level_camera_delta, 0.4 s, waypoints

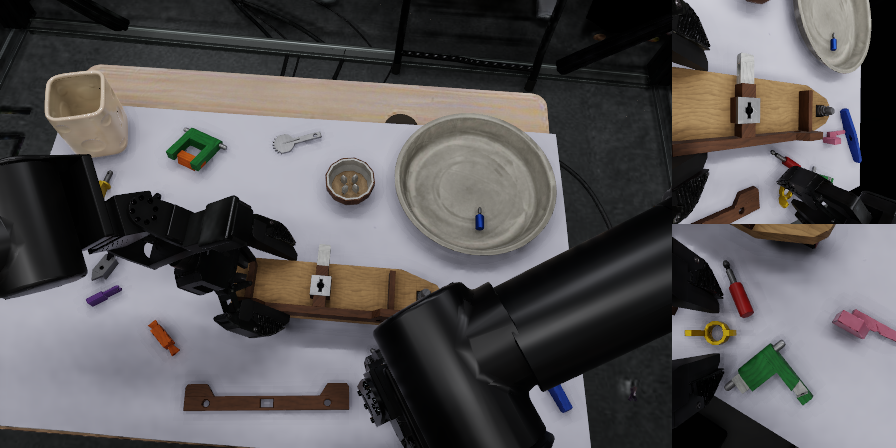R 73 719 71, 0 100 0, 43 0 -90, 42. L -56 695 217, 70 71 -7, -9 -1 -100, 76. Camera 759, 0 91 41, 100 0 0

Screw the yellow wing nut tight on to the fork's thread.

R500502500500500500494 L500500500500500500459
